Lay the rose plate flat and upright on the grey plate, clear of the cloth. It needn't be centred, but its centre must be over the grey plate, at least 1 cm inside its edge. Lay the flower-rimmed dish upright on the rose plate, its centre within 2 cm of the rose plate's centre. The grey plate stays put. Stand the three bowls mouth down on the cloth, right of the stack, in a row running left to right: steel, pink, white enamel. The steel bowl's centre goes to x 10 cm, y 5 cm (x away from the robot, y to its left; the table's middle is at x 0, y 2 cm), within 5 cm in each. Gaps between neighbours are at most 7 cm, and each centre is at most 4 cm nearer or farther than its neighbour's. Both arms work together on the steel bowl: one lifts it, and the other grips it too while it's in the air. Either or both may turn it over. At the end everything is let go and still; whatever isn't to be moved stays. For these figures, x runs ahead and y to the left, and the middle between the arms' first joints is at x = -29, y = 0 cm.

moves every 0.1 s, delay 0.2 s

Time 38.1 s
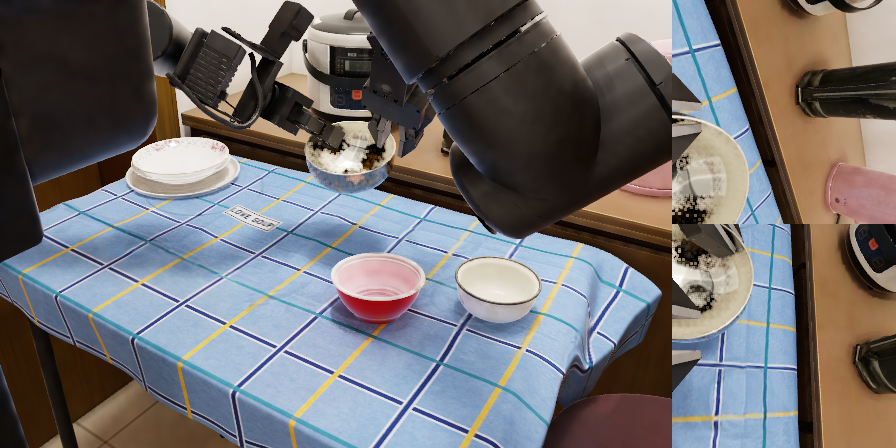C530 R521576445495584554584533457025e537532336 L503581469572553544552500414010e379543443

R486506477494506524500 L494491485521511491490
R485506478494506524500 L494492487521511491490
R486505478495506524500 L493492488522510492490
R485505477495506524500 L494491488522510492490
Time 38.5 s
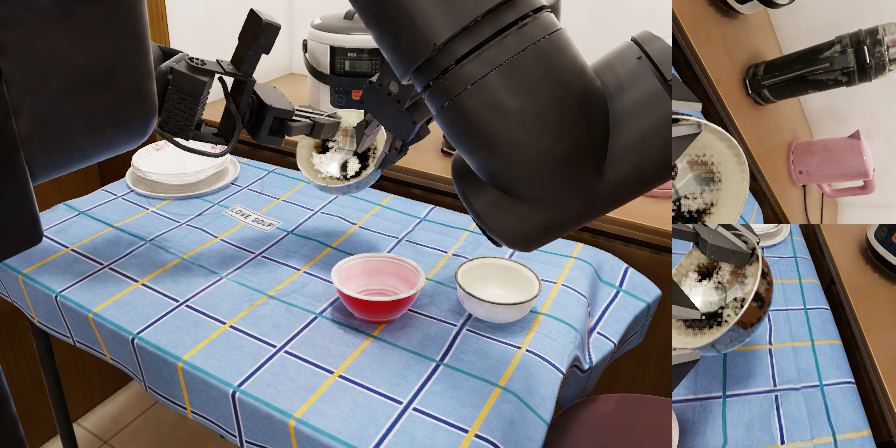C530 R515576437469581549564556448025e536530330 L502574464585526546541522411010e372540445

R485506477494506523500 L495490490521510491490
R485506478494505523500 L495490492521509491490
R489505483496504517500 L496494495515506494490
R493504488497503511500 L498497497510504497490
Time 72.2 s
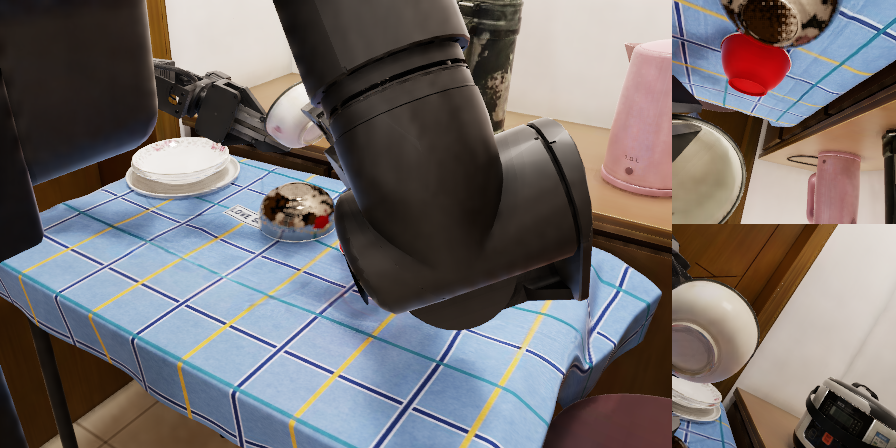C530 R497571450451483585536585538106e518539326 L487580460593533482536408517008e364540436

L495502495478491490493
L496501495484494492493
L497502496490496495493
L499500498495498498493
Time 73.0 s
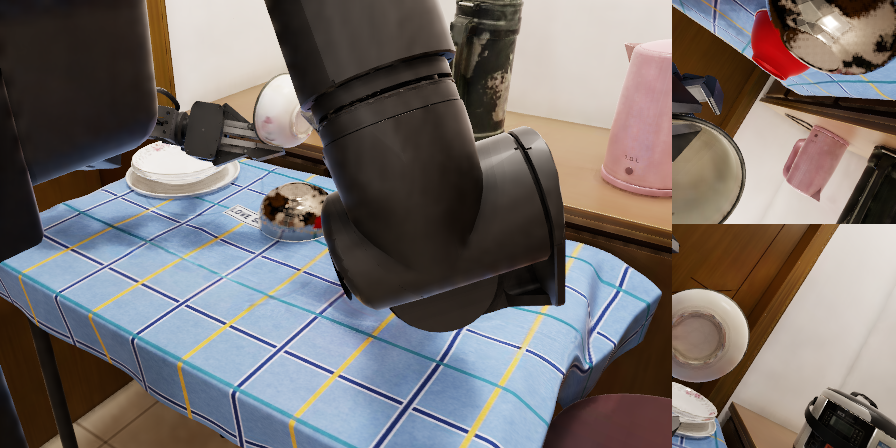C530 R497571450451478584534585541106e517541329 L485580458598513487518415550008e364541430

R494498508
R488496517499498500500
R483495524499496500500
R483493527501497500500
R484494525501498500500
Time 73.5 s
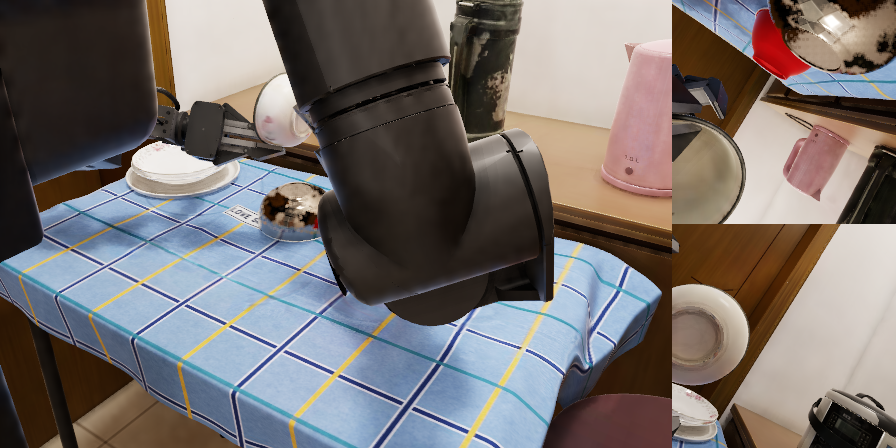C530 R493569456449479583532585541106e516542333 L485580458598513487518415550008e365541429

R487496519
R491496515
R495498510
R496498506
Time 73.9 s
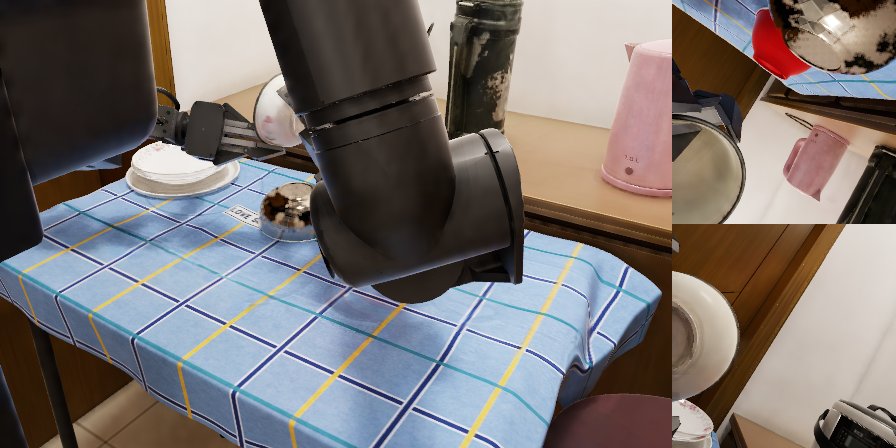C530 R487567464447478582532585543106e515545340 L485580458598513487518415550008e365541429

R498500503499500500478
R499500501499500500478
R500500500500500500483
R500499500500500500487
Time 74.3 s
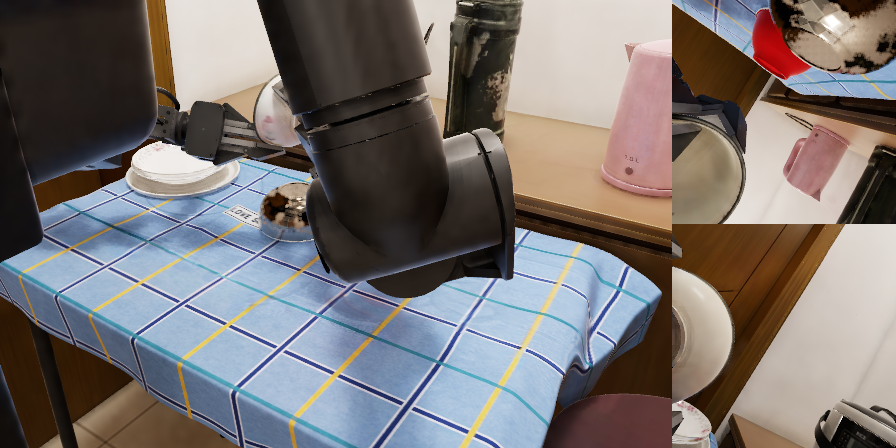C530 R486567465447479582532585542098e514545341 L485580458598513487517415550008e365541429

R500499500500500500487
R500499500500500500487
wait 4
L500501500500500500519
L500501500500500500519
L500500500500500500516
hold
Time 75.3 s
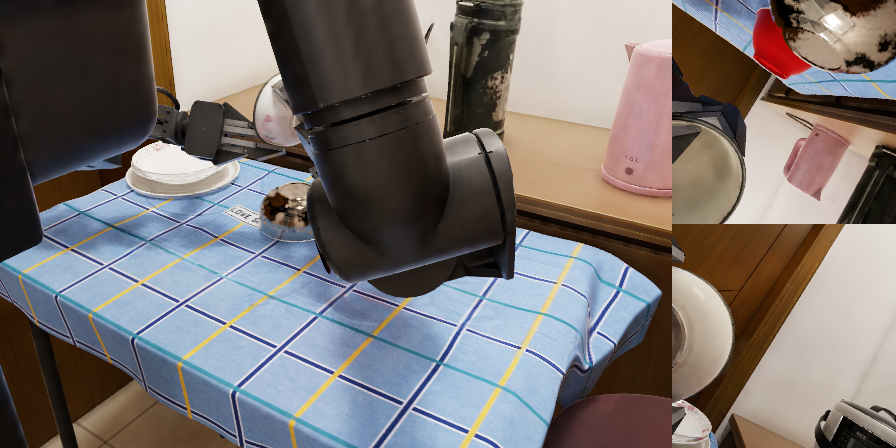C530 R486567465447479582532585542098e514545341 L485580458598513487517415550021e365541429

hold
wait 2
L494501503
L488502506
R514507492496500495490 L478503512501500501500
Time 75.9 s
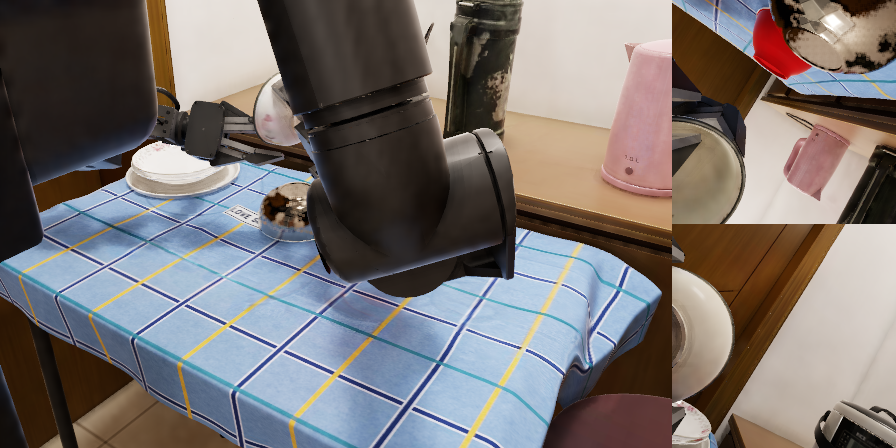C530 R486567465447479582532585542098e515544340 L484580458598512487517415550025e364541430

R528513483492500490490 L471503515503501502500
R538518481487500484490 L475500514509503507500
R536521484484500481490 L482497512515505511500
R536520485484500479490 L488493509518507512500
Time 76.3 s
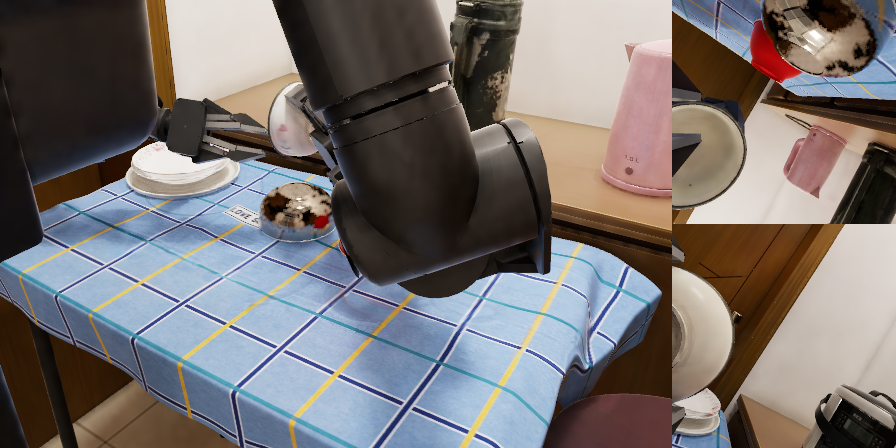C530 R495572461445495584543585532098e521541336 L475581462597518486522413545025e359537433

R536519486484500479490 L489493509519508512500
R537519486484500479490 L490492508520508512500
R537519486485500479490 L490492509520508513500
R537518487485499479490 L490491508520508513505
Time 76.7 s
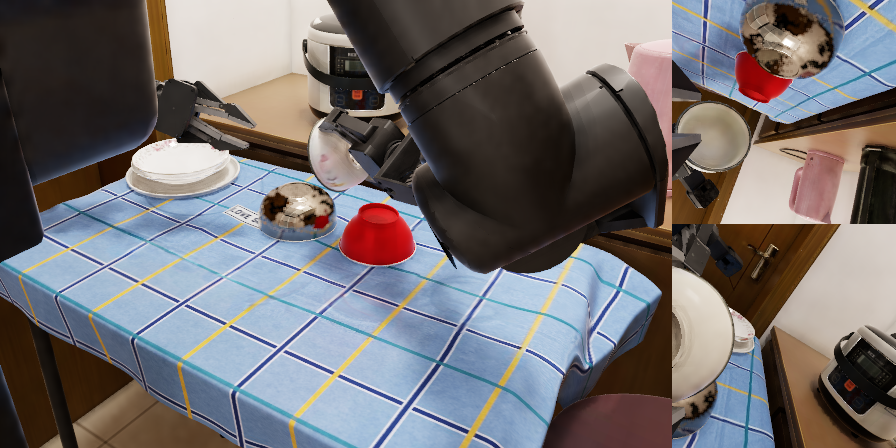C530 R509582454450532580566574512098e533533331 L471579465591539483542411517025e353532438

R537518487484499480490e516489504 L490491509520508513505
R537517488484500480490e513492507 L491491509520508512505
R537517489485500479490 L492491510520508512500
R538517489485500479490 L492490510520508512500
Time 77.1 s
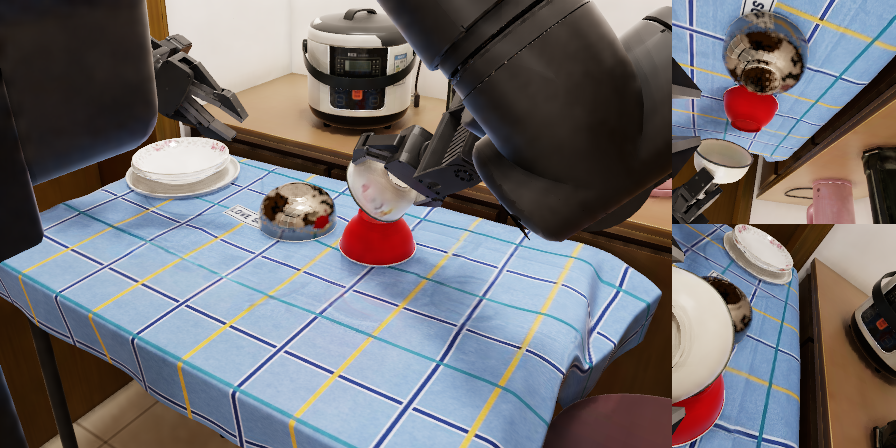C530 R524592447463564568585553496098e540528332 L467576468579560487558420487030e349527443

R537518488484500480490 L492490509520509512500
R537519488484500480490 L491491508520509513500
R537519489484500480490 L492490508520508513500e503495512
R531522491486499482490 L493490508520508512500e505496512
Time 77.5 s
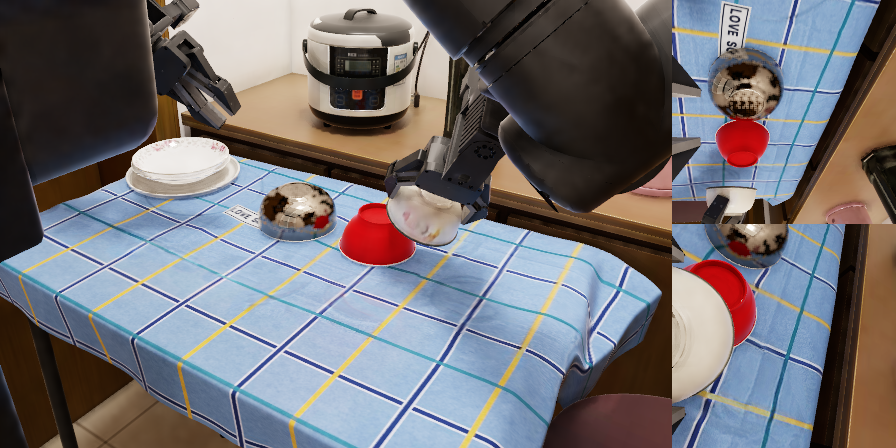C530 R539601441486586550596524487098e544526338 L463574472565576498569440459031e349523449

R527525493488499484490 L493490508520509512500
R515530496493500492490 L492490508520509512500
R504532500498500498490 L493490509520509512500
R500524500 L493491508519508512500
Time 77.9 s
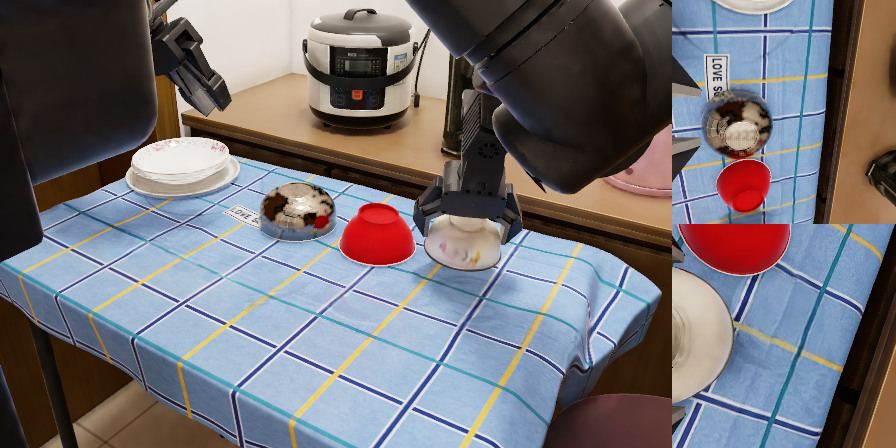C530 R550611437504594535599501485098e544528345 L459571475550585514572468438031e351521454

R499513500 L494490508518508511500
R501503502 L496492506513506508500
L498494504509504505500
L500497502505502502500
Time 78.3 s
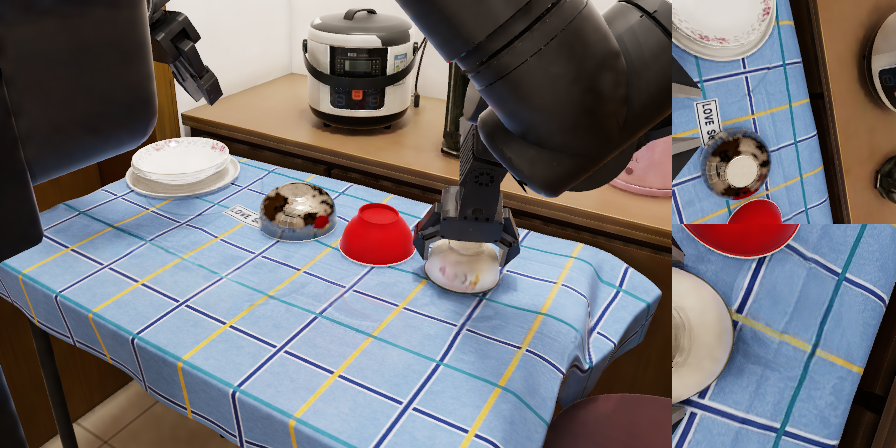C530 R549618437504594534599501485098e543529347 L455568478539587530567496426031e354520458

hold
hold
hold
hold
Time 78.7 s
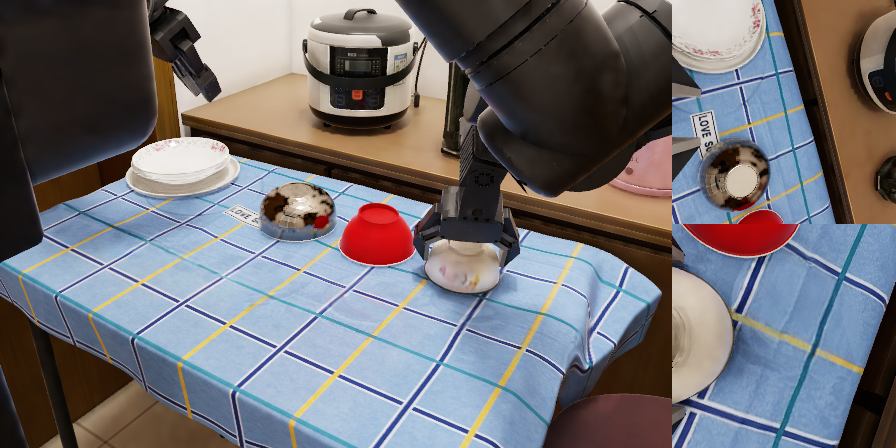C530 R549618437505594534599501485098e543529347 L455567478538586533566500425031e355520459

hold
hold
R500500500500500500514
R500500500500500500509
R500500500500500500508
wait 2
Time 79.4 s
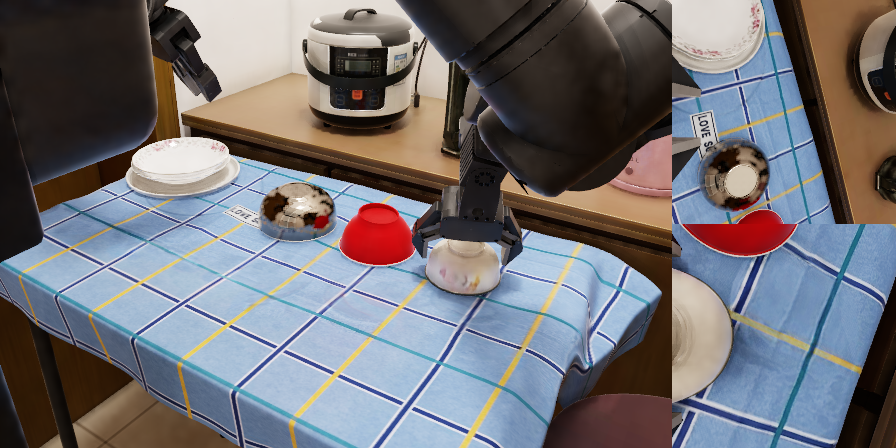C530 R550618437505594534599501485106e543529347 L455567478538586533566500425031e355520459

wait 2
R500492496
R499484493
R500466487
R498453482
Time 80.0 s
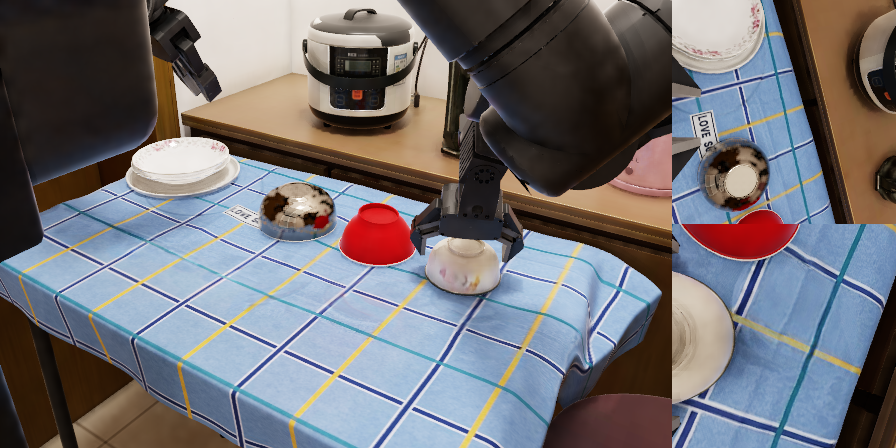C530 R549615436504594534599501485106e544528345 L455567478538586534566500425031e355520459

R500446481
R499446480
R501459484
R502472489
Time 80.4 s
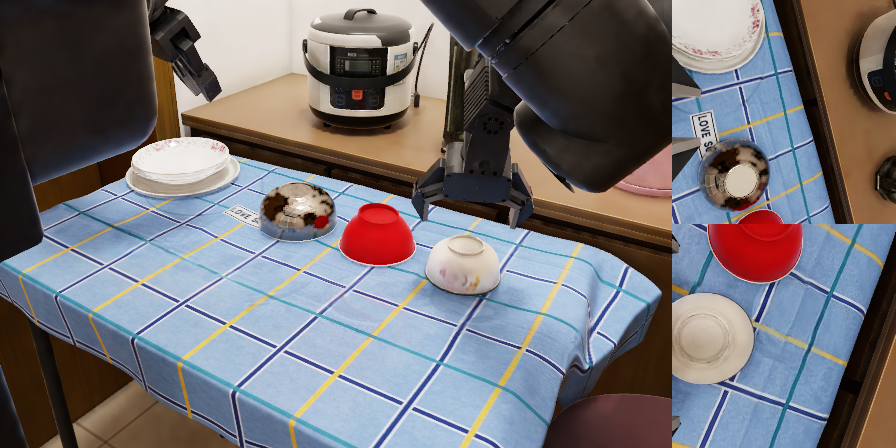C530 R548595429504594534599501485106e547523338 L455567478538586534566500425031e355520459

R500487493
R501496497e505493497
Re504495499
hold
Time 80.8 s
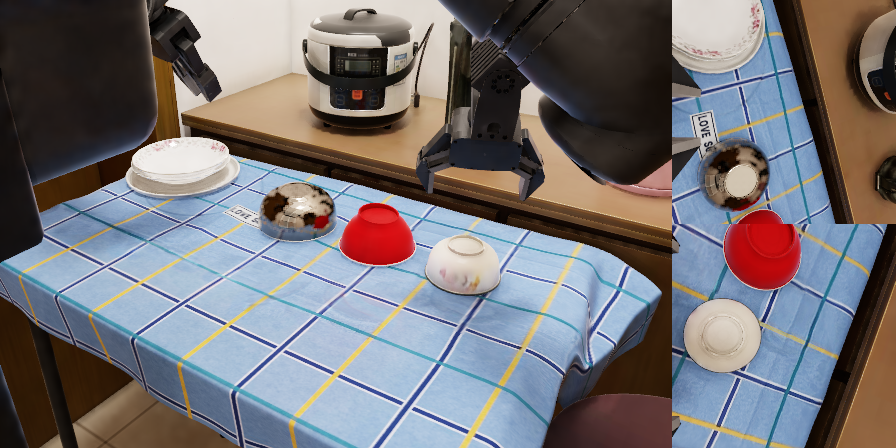C530 R548588427504594535599501485106e548520334 L455567478538586534566500425031e355520459

hold
hold
hold
hold
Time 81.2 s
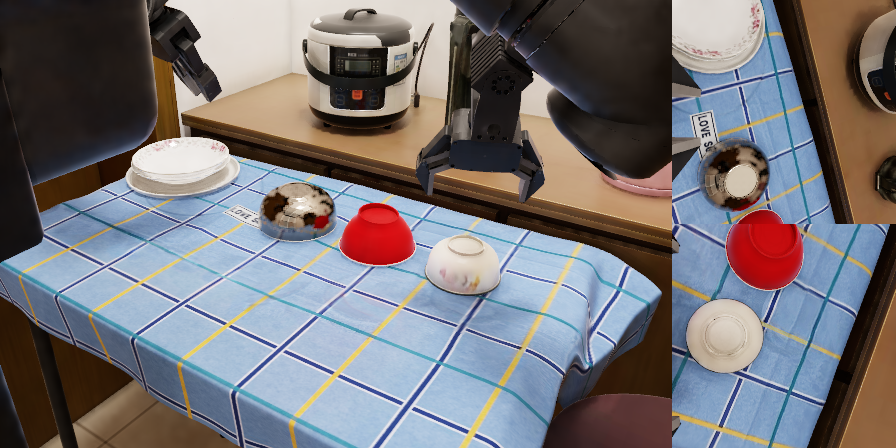C530 R548588426504594534599501485106e549519334 L455567478538586534566500425031e355520459

hold
hold
hold
hold
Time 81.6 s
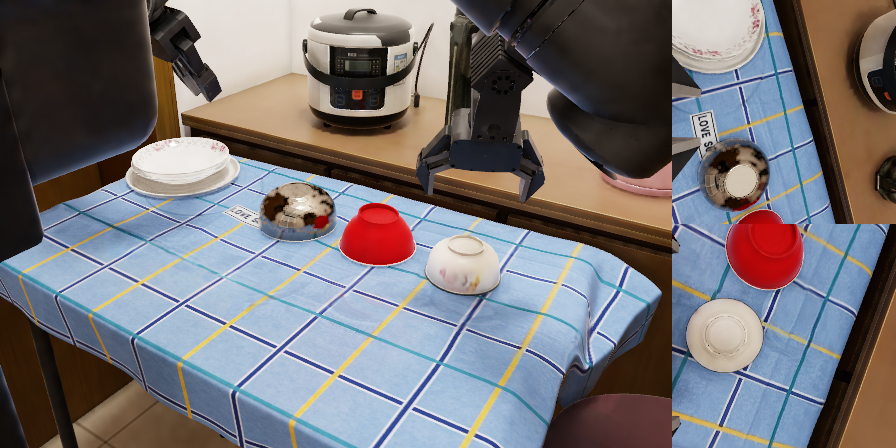C530 R548588426505594534599501485106e549519334 L455567478538586534566500425031e355520459

hold
hold
hold
hold
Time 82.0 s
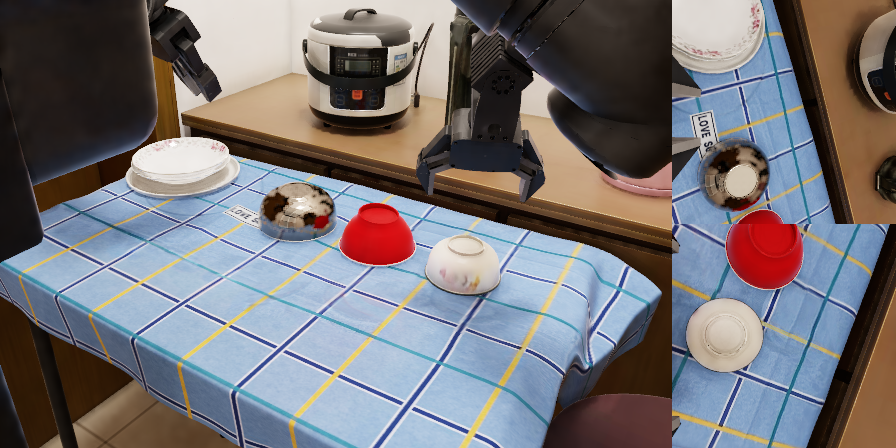C530 R548588426505594534599501485106e549519334 L455567478538586534566500425031e355520459

hold
hold
hold
hold
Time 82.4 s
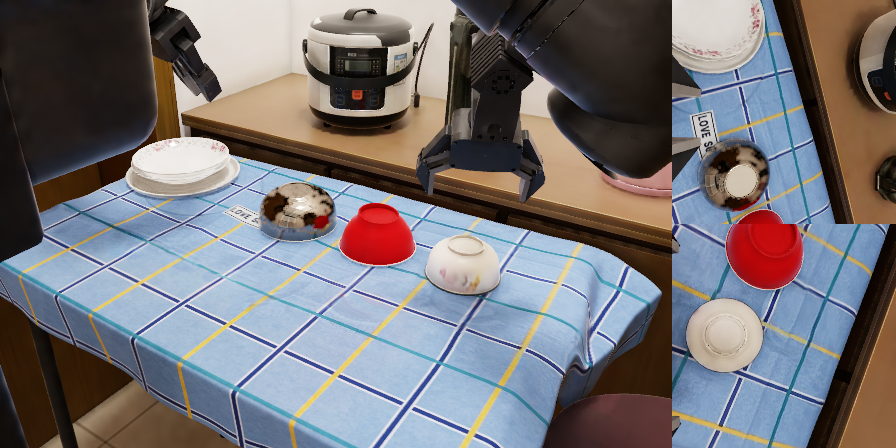C530 R548588426505594534599501485106e549519334 L455567478538586534566500425031e355520459

done
